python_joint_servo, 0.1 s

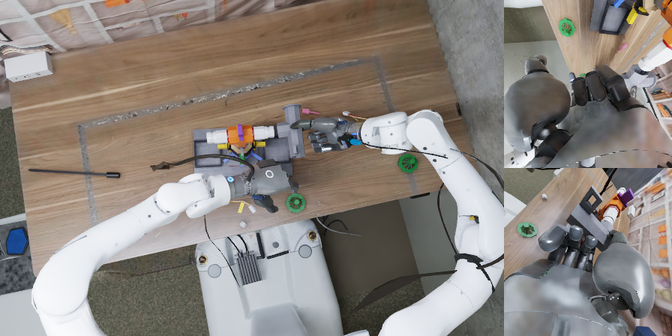R joints 8 -67 -58 -96 129 -65 -28, 549 -155 256, 10 97 -24, 3 23 97, 38, tips -52 -135 240, -50 -186 240, -11 -127 172, 11 -127 167, 23 -134 139. L joints -59 39 132 -114 -8 -17 2, 378 -80 241, -15 -10 -98, 55 -83 0, 54, tips -79 133 220, -78 200 222, -32 148 127, -13 151 125, 2 166 111. Camera 290 20 1384, 16 -3 -99, -21 -98 0
right.servo_j([0.143, -1.177, -1.006, -1.670, 2.245, -1.137, -0.495])
right.gripper.move(0.038)
right.move_thumb(-0.052, -0.135, 0.240)
right.move_index(-0.050, -0.186, 0.240)
right.move_middle(-0.011, -0.127, 0.172)
right.move_ring(0.011, -0.127, 0.167)
right.move_little(0.023, -0.134, 0.139)
left.servo_j([-1.036, 0.679, 2.302, -1.990, -0.136, -0.290, 0.035])
left.gripper.move(0.054)
left.move_thumb(-0.079, 0.133, 0.220)
left.move_index(-0.078, 0.200, 0.222)
left.move_middle(-0.032, 0.148, 0.127)
left.move_ring(-0.013, 0.151, 0.125)
left.move_little(0.002, 0.166, 0.111)

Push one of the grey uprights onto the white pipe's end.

right.servo_j([0.141, -1.182, -1.008, -1.690, 2.261, -1.114, -0.516])
right.gripper.move(0.000)
left.gripper.move(0.056)
